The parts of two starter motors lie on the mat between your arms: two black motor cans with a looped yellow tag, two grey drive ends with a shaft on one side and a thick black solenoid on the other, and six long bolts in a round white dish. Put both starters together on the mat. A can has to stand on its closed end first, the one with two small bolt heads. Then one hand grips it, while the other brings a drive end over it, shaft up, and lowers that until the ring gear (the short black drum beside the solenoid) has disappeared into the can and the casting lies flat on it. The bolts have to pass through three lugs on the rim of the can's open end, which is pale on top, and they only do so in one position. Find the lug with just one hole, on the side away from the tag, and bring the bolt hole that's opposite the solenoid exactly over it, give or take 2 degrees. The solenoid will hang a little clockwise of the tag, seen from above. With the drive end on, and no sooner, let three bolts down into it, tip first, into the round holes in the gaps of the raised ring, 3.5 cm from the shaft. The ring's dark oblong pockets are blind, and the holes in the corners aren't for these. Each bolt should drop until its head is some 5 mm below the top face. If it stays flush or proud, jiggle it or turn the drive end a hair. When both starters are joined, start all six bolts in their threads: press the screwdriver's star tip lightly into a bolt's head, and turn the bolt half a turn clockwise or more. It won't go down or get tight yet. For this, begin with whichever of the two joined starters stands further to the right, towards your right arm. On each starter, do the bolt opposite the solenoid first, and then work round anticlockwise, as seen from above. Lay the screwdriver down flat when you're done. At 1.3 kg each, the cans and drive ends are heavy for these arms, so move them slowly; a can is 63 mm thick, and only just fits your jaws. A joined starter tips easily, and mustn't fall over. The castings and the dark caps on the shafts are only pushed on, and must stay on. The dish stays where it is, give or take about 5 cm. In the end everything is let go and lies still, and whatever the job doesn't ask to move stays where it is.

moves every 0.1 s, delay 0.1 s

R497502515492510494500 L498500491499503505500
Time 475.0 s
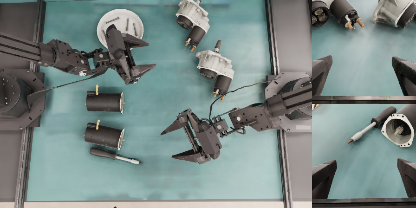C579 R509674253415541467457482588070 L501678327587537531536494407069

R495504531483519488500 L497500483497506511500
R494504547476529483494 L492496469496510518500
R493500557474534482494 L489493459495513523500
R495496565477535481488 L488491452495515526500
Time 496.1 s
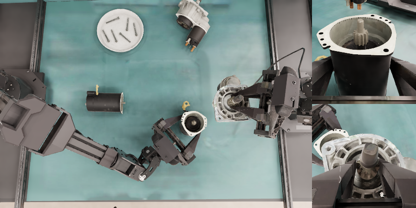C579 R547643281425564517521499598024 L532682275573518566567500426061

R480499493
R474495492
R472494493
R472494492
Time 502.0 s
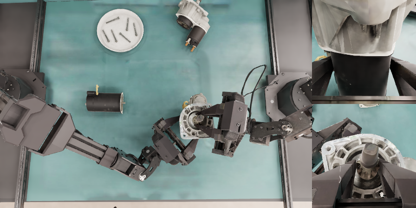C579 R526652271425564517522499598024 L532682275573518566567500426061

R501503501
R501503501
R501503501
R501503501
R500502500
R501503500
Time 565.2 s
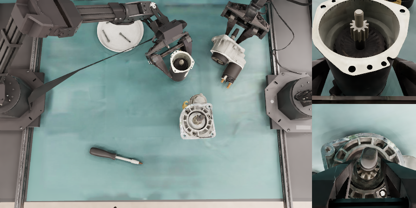C579 R567689344467584457585507448028 L524689312549546426417498445069

R500499500500500500477 L482485530
R500500500500500500477 L480480535
R499495499504500498477 L482477530502495501500
R498490498508500496490 L486477521504491503500
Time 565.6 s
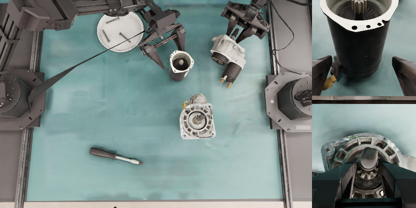C579 R567689344467584457585507448024 L518688321548546425417496444070

R496483494513499492490 L488481506508482507500
R495477492517499491490 L489486497512474511500
R493474490521498490490 L489493491516468512500
R492473490522498490490 L489497484519466512500
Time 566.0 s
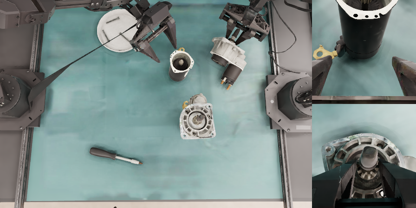C579 R566685342477592470586505449024 L513685326559558444434494425070

R491473490523498490490 L492500482521466509500
R489473489523498490490 L493500485523467505500
R489473488523499490490 L495498488525470500500
R488474487523498490490 L495495490526472498500
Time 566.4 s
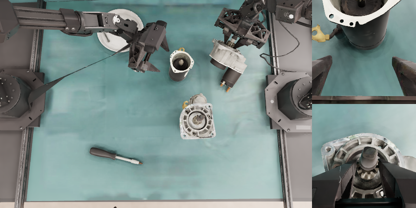C579 R564678337492599493587503450024 L510687322566574487469510405070

R487474487523497490490 L495492489528476494500
R485473487523497490490 L495488487530481490500
R483473487524497490490 L497487485524481483500
R482474487524498491490 L499486485518480476500
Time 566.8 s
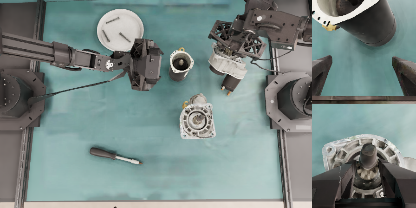C579 R560671329508598516588501452024 L508685320568567529500540408070

R481477486524497491490 L501486486505480469500
R482480486524496490490 L501490486495481464500
R483480486523493490490 L503490485487486461500
R484480485523492491490 L503490483483490460500
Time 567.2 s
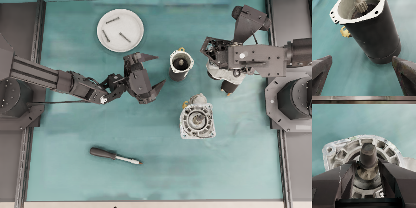C579 R556666322519589541590501456024 L508680316577539551540532414070

R486474485522490492490 L508498488487496470500
R488468486522490493490 L513506493491499480500
R491467491518489496490 L511507496496501491500
R493470496514489498490 L508501497499502495500
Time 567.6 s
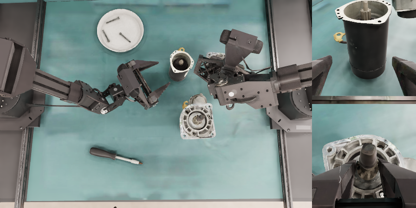C579 R552660314523576561594498467024 L510680313582522552553502415070

R498474501509486501490 L505497498501502497500
R502477504506483502490 L504497499
R507478505504479504490 L504497500
R508479505504478504490 L504497500
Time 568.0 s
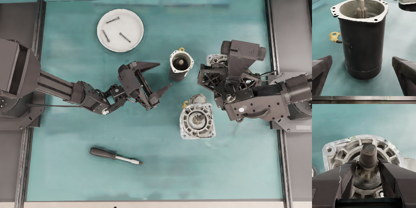C579 R553657312514571569599497483024 L511681313583521551552500415070

R506480506504481504490 L502497501
R504482506504484504490 L501499500
R500484506504490504490
R497485506504495504490
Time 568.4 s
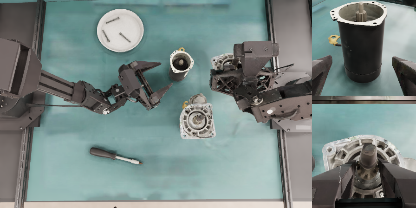C579 R556655312499572570600498503024 L512680313584519551552500415070

R495486506504498503490
R495487506504498503490
R495487506504498503490
R495486506504498503490
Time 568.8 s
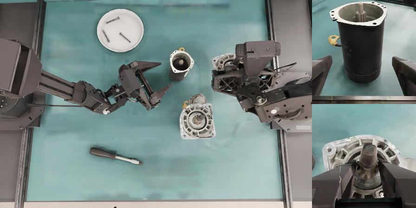C579 R556654312498572570600498505024 L512680313584519551552500415070

R496489505504499503490
R497492503
R498495501
R498496500
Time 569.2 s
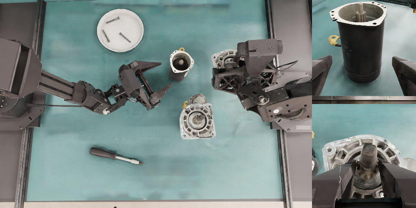C579 R555652313496569572600499507024 L512680313584519551552500415070

R498497500
R498499500
hold
hold
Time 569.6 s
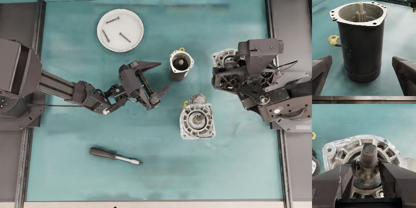C579 R555651313495569572600500506024 L512680313584519551552500415070

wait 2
R500492500 L510500506500498500500
R500483500 L519500512500496499500
R497484499504494500490 L526502517500496499500
R495490499508489502490 L527505521
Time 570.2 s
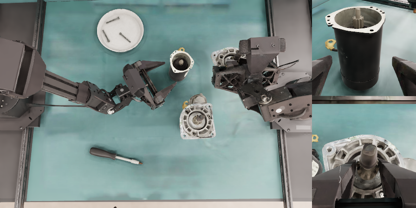C579 R554648313494568573600501507024 L516680314583518552554499416070

R491497498508482502490 L523504519
R490502499506478501490 L519503516
R491503501503476499490 L511501510
R492501501501475498490 L506500504
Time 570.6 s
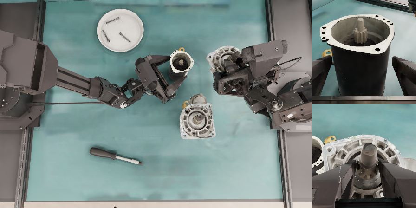C579 R551646312477563574596503527024 L523681320582518554555498417070

R493498501500474498490 L502500502
R494496501500475499490 L501500502
R494494501500479500490 L501500502501500501460
R494493500501483500490 L501499502501500501460
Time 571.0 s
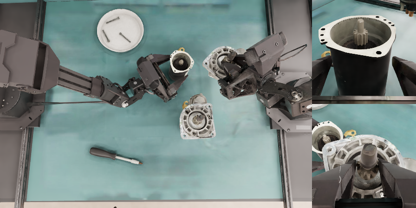C579 R547644311456564564583502555024 L524681320582518554555499417066

R492495498501492500490 L501499501501500500460
R491497496501500499490 L501499502500500500460
R489500493500510499490 L501495502500500500460
R486501490500516500490 L501491501
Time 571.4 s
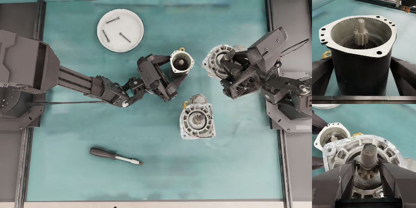C579 R545642311453563561580502560024 L524681320582518554555499417062

R484501488500519500490 L500492501500506500490
R485501488500521499490 L500492500500512499490
R487500490501518499490 L499493499500520499490
R490501491501515499490 L499492498500525499490
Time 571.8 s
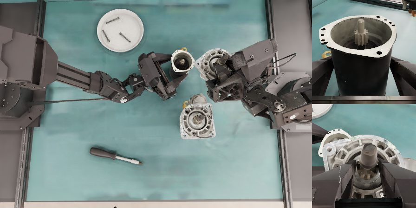C579 R541642308468563571592502539024 L525681320587519546547499412062

R494502495500508499490 L498492496501528499490
R497502497500503499490 L498492494501530499490
R498502499 L498493492500530499490
R498502499 L498493492500530499490
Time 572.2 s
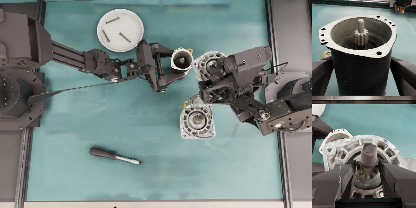C579 R540641306475563574595502530024 L526682320597519516517499401062

R498502499 L499493491501526499490
R499502499 L500493491501522499490
L501495493500513498490
L502496493500507498490
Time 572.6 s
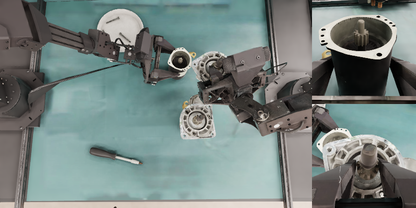C579 R540642306476563574595502530024 L525682319597521489489499401062

L502499494499503498490
L502502494
L502501495
L502501495
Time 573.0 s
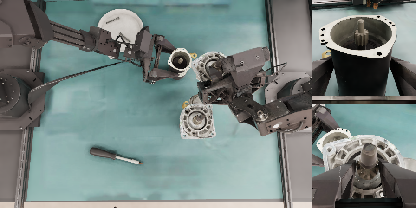C579 R539642306476563574595501530024 L525682318597519486486499401062

L502501495
L502501495
L501501495
L501502495
L501501495
L501501495
L501501495
L501500495
L500501496
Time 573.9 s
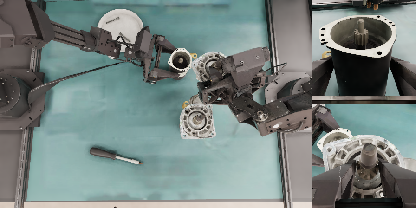C579 R539642306476563574595501530024 L525682318597519486486499401062

L500500496
L500501495
L500501496
L500500496
L500500497
L500500497
L500500497
L500500498
L500500498
L500501498
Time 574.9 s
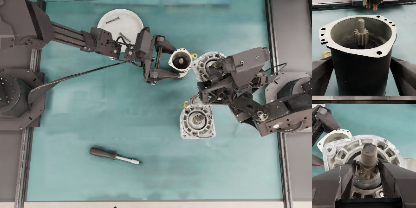C579 R539642306476563574595501530024 L525682318597518486486498401062

hold
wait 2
R494500506
R488501511500501500490
R483500516
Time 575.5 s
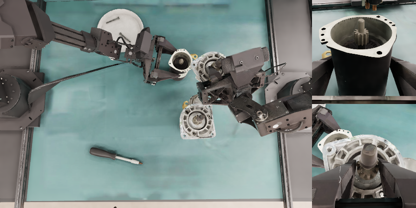C579 R539642306476563574595501530024 L525682318597518486486498401062

R480500520
R478499521500501500490
R478499520
R478498520
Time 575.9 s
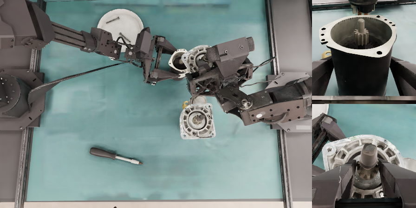C579 R532643312478564574596501528024 L525682318597518486486498401062

R478498520
R480498517
R482499514
R483499509
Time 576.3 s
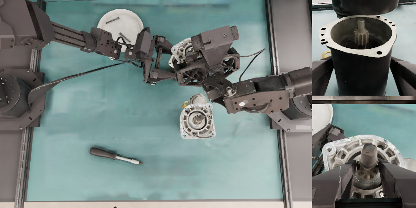C579 R526644318478564574596501528024 L525682318597518485486498401062

R483499507
R488497505
R494496504
R497495503
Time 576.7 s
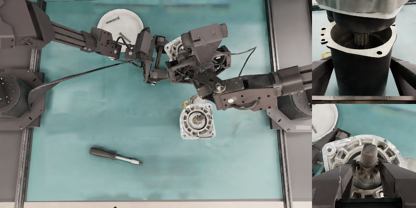C579 R522645319478564574596500528024 L525682317597518485486498401062

R498496502
R498496503
R498495503
R498496502
R499497502
R500497501
